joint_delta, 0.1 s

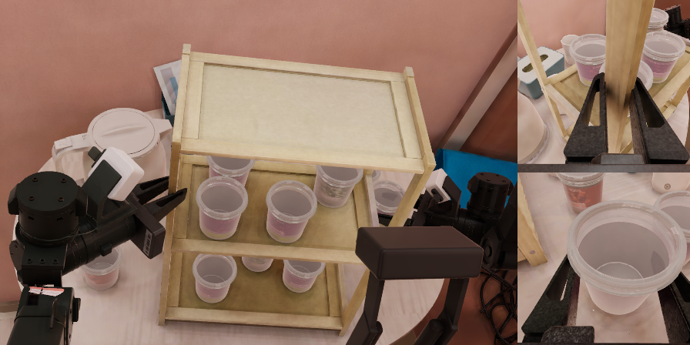R joints -6 129 -36 -70 61 -24, 419 -228 64, 53 81 -25, 83 -55 -1, 57. L joints -3 64 -35 -24 -50 5, 255 169 329, 60 -79 -13, -80 -60 -1, 20. Camera -250 218 954, 64 -19 -75, -14 -98 13

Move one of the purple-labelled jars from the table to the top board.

R500427497554491513493 L500500500500500500492
